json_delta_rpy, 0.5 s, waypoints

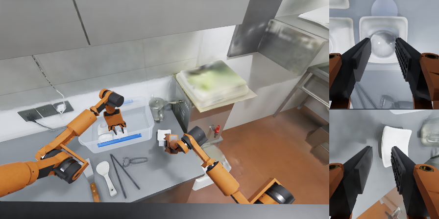R 521 -1 90, 56 19 -81, 82 1 57, 24. L 606 281 63, 8 3 -100, 30 -96 0, 34. Base. Camera 53 -3 846, 69 1 -73, 1 -100 0

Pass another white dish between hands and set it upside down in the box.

{"right": {"grip": 0.36}, "left": {"position": {"x": -0.6, "y": -0.2, "z": -7.9}, "rotation": {"roll": -0.1, "pitch": 0.2, "yaw": 0.0}, "grip": 0.00}, "base": {"forward": -0.1, "left": 0.0, "turn_left": 0.0}}
